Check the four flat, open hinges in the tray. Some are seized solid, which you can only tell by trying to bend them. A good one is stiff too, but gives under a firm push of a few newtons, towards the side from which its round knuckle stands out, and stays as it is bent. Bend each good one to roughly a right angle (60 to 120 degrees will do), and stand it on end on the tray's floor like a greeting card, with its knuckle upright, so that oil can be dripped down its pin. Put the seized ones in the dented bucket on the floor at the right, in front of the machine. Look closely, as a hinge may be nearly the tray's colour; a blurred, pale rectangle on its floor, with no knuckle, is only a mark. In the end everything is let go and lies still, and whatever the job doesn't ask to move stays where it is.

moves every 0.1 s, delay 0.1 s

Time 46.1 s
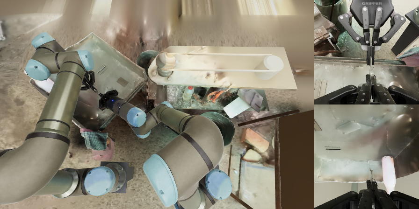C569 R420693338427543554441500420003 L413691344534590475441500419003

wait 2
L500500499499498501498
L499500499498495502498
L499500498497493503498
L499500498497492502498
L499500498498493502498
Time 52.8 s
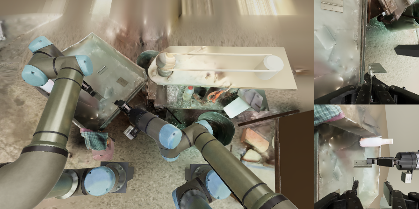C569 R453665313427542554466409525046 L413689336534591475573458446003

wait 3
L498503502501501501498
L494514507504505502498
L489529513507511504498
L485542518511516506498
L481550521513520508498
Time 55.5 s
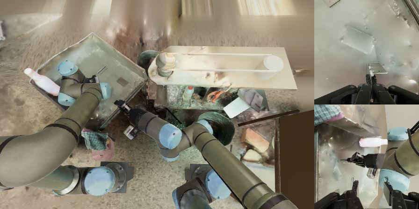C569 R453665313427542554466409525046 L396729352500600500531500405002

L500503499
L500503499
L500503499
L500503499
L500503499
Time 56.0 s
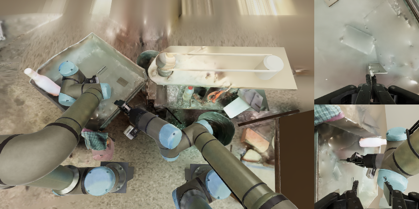C569 R453665313427542554466409525046 L396730352500600500531500405002

L500503499
L500503499
L500500500
hold
L500499500
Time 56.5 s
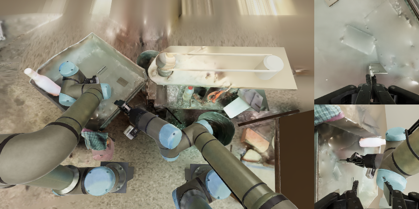C569 R453665313427542554466409525046 L396730352500600500531500405002

hold
hold
hold
hold
L500500500500500500540
L500500500500500500540
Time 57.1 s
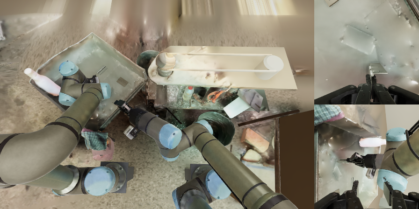C569 R453665313427542554466409525046 L396730352500600500531500405004

L500498500500500500540
L500496500500500500540
L500487500501500500540
L500478501501501500540
L500471510501506500534
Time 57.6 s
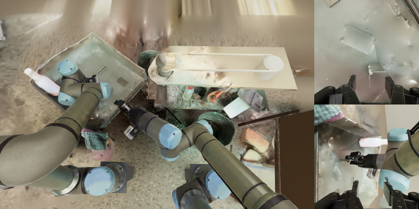C569 R453665313427542554466409525046 L396727352500600500531500405066

L500471520500511500522
L500471530500517500509
L500473534500519500500
L500479530500517500500
L500484523500513500500
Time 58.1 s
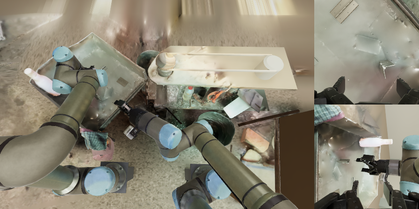C569 R453665313427542554466409525046 L396714364500600500508500400088

L500492511500506500500
L501496505
hold
hold
hold
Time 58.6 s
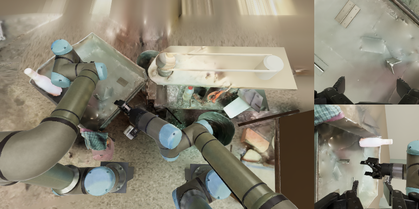C569 R453665313427542554466409525046 L396712367500600500502500400088

hold
L500502504500502500500
L500505514500507500500
L500511529500513500500
L499517542500519500500
L499525551500523500500
L499531556500527500500
L500536558500528500500
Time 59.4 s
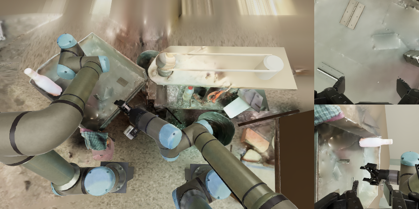C569 R453665313427542554466409525046 L396721385500600500473500404088

L500538556500528500500
L500539551500526500500
L500536543500522500500
L500530533500517500500
L500520520500511500500
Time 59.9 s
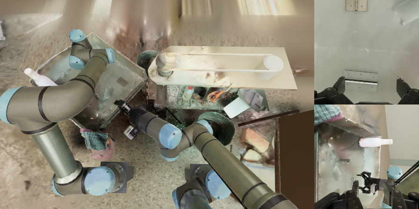C569 R453665313427542554466409525046 L396737407500600500439500421088

L500509509500505500500
L500502502
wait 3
L500506501
L501517503
L502522504
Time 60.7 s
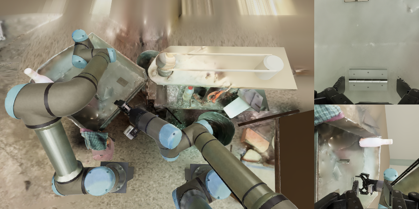C569 R453665313427542554466409525046 L396741410500600500435500424088

L502515502
L501505500
hold
hold
hold
L500500500500500500460
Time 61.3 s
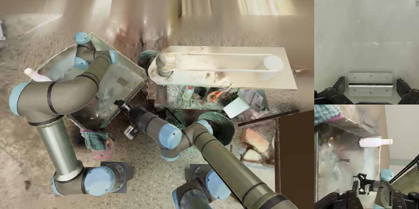C569 R453665313427542554466409525046 L396745410500600500435500424088

L500500500500500500460
L500500500500500500460
L500500500500500500460
L500496500500500500460
L500493499500500500460
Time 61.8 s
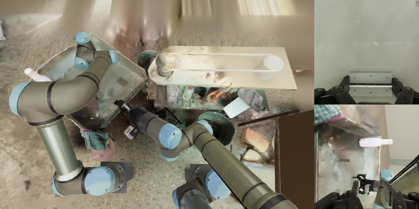C569 R453665313427542554466409525046 L396745410500600500435500424074

L503482491499500499490
L505473485499500498490
L511466470497499496490
L514465460496499495490
L517464452495498493490
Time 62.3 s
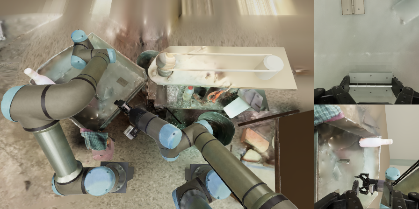C569 R453665313427542554466409525046 L400735400505600496436500423074

L517464451495499493490
L517464450494498493490
L517464449494499493490
L517464450495499493490
L517464450495499493490
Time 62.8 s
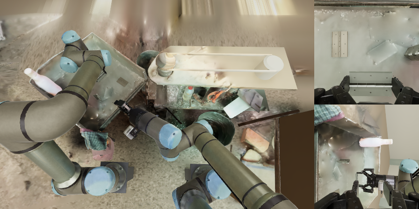C569 R453665313427542554466409525046 L407720380515598488437500422074

L516464450495498493490
L517465449494498493490
L517465449495499493490
L517465450495499493490
L516466453495499493490
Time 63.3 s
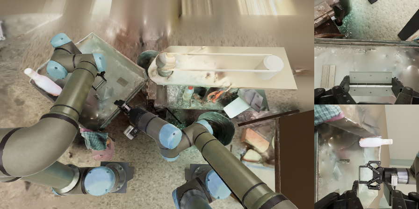C569 R453665313427542554466409525046 L416703354527594479439500421074

L515468455495499494490
L511477467497499496490
L508484477498499497490
L504493490
L501496495
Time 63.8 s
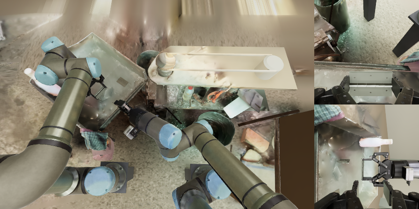C569 R453665313427542554466409525046 L421693340534591474441499420074

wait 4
R497501503
R488504513
R475509526
R461518537
R452528542
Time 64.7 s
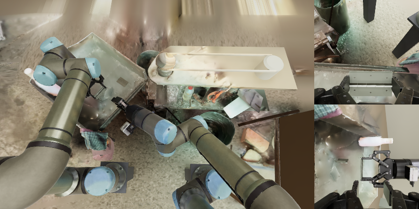C569 R446668321427542554466409525046 L420693340534591475441500420074

R446538542
R446545538
R449547530
R459542522
R474529513
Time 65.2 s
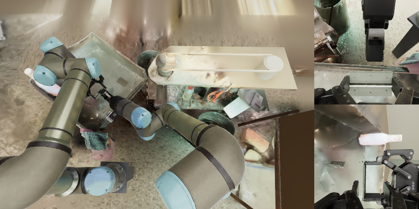C569 R423687336427542554466409525046 L420693340534591475441500420074

R489514506
R497503501
hold
hold
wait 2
R500500501500500500460
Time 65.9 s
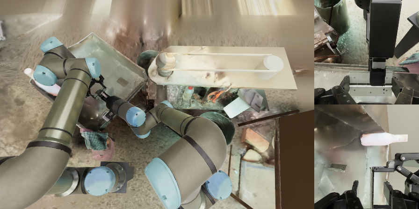C569 R420690338427542554466409525046 L420693340534591475441500420074

R500500500500500500460
R500500500499500500460
R500501500499500500471
R500500500500500500486
hold
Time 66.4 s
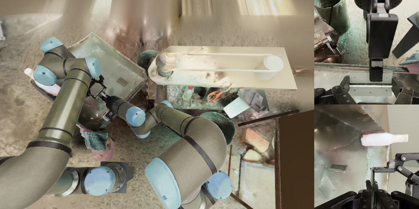C569 R420691338427543554466410525003 L420693340534591475441499420074

hold
hold
hold
L500501500500500500514
L499501501500500500514
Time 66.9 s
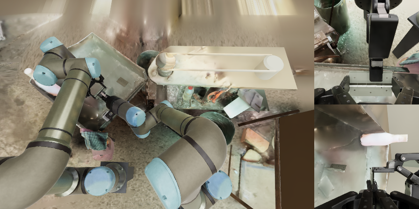C569 R420690338427542554466409525003 L421693340534591475441500420074

R500500500510494493498 L498501501500500500514
R500501500519489486498 L498502501500500500508
R500501500523487483498 L499502502
R500502500526485480498 L499502502
R500502499530483477498 L498502502
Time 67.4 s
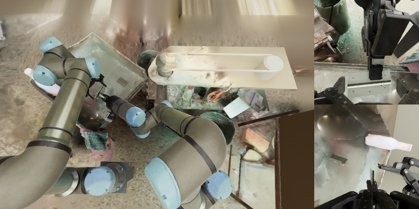C569 R420690338427542554448415496003 L420694340534591475441500420087

R500502499531481476498 L498501502
R500502499531482477498 L498501502
R499501499531481476498 L498501502
R500501500531482476498 L498502502
R499501499532481475498 L498502502
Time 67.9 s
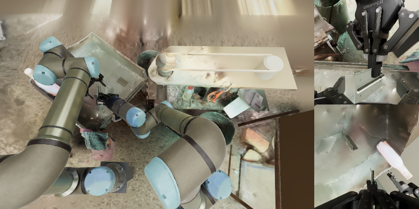C569 R420691338427543554431456442003 L419694341534591475441500420087

R499499500534480475498 L498502502
R499499500532481477498 L498501502
R500500500518489487498
R500501500506497496498
hold
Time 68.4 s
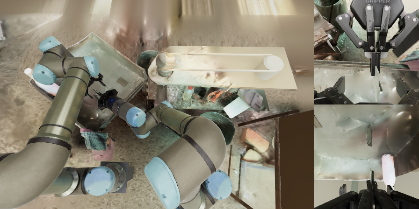C569 R420690338427542554440500420003 L418694342534591475441500420087

hold
hold
hold
L493492503500500500460
L486483505500500500460
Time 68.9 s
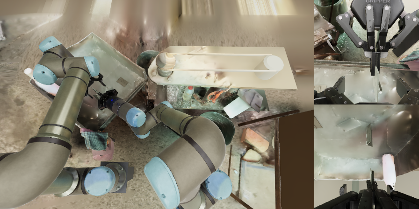C569 R420690338427542555440500420003 L418694342534591475441500420087

L484481506500500500460
L488485504500500500460
L494493502500500500460
L497496501500500500460
L500500500499500500471
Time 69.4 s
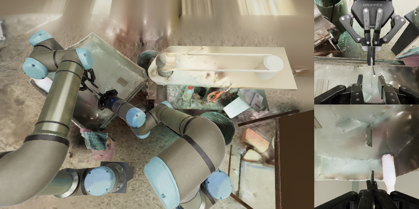C569 R420690338427542554440500420003 L413688344534591475441500420014

L500500500499500500486
hold
hold
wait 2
L500500500499498501498
L499500499498495502498
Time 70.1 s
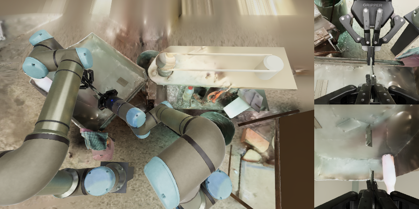C569 R420690338427542554440500420003 L413688344534591474441499419003

L499500499498493502498
L499500498498492502498
L500500500500500500498
L500500500500500500498
hold
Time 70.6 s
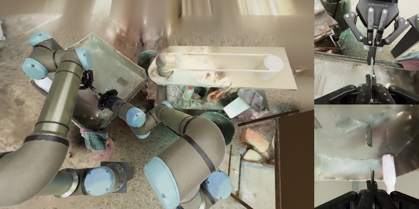C569 R420691338427542554440500420003 L413688343534591475445497417003

hold
hold
hold
L500500500500500500540
L500500500500500500540
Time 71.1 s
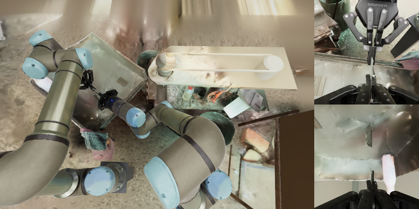C569 R420691338427542554440500420003 L413688343534591475446496416004

L500500500500500500540
L500500499500500500540
L500500499500500500540
L500500499500500500540
L500500500500500500534
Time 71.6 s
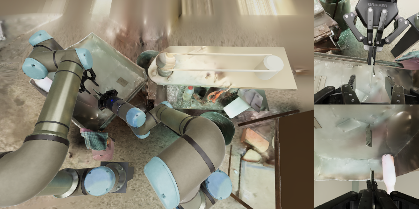C569 R420691338427542554440500420003 L413688343534591475446496416066

L500500500500500500522
L500500500500500500509
hold
hold
R504496497
R508493494
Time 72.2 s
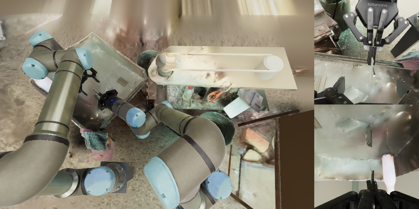C569 R420691337427542554440500420003 L413688343534591475446496416088

R520483486499500500498
R528477482498501500498
R537470476493504500498
R540469475489506500498
R544466473485508500498
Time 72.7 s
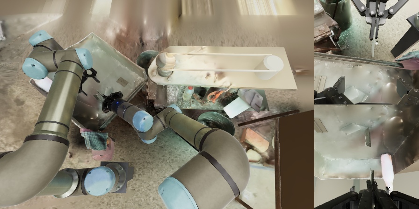C569 R433680329430546554437494423003 L413688343534591475446496416088

R545466473484509500498
R545465472482510500498
R545465472482510500498
R546465472482510500498
R546466472482510500498
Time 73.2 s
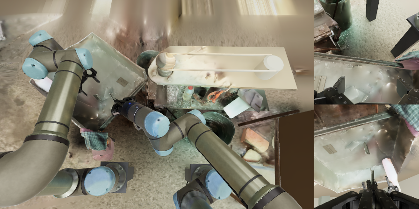C569 R453665316438561549426475437003 L413688343534591475446496416088

R545464473482510500498
R545464472482510500498
R545464472483510500498
R545464472483511500498
R543465474483510500498
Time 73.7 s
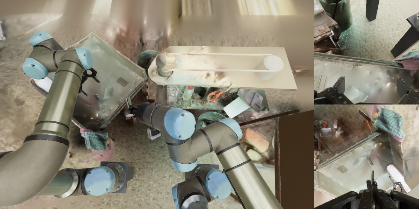C569 R474650303445574539418460459003 L413688343534591475446496416088

R541467475484510500498
R531475481488507500498
R521482486492505500498
R509492494496502501498
R504496498
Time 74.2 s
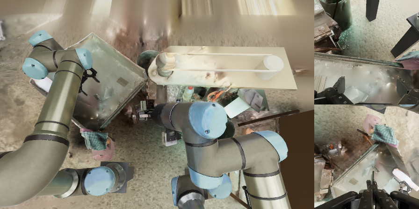C569 R487640295449580530414454476003 L413688343534591475446496416088

hold
hold
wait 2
R506508508499503499498
R522531531494512497498
R549564561487525494498
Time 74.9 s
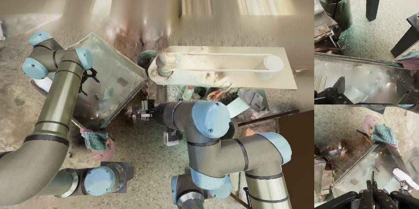C569 R489643298450581531413454481003 L413688343534591475446496416088

R580598579481538491498
R560571553486528494498
R577585545484533493498
R601604535480542492498
R591594528482537493498
